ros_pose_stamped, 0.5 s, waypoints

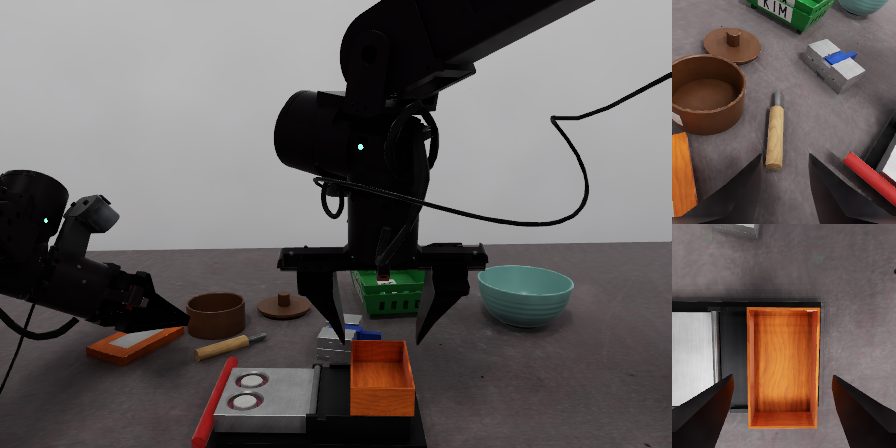R 258 -69 92, 25 -4 -97, -10 -100 1, 64. L 383 140 59, 41 -76 -50, -79 -57 22, 30. Camera -224 4 307, 97 -7 -23, -7 -100 0
right_pose: {position: {x: 0.2584, y: -0.0693, z: 0.0917}, orientation: {x: 0.990, y: -0.048, z: 0.129, w: 0.012}}
right_gripper: {position: 0.0642}
left_pose: {position: {x: 0.3833, y: 0.1402, z: 0.0591}, orientation: {x: 0.795, y: -0.345, z: 0.393, w: 0.308}}
left_gripper: {position: 0.0299}

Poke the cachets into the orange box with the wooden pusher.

right_pose: {position: {x: 0.2583, y: -0.0692, z: 0.0917}, orientation: {x: 0.990, y: -0.047, z: 0.129, w: 0.011}}
right_gripper: {position: 0.0643}
left_pose: {position: {x: 0.3862, y: 0.1368, z: 0.0420}, orientation: {x: 0.769, y: -0.403, z: 0.438, w: 0.232}}
left_gripper: {position: 0.0296}
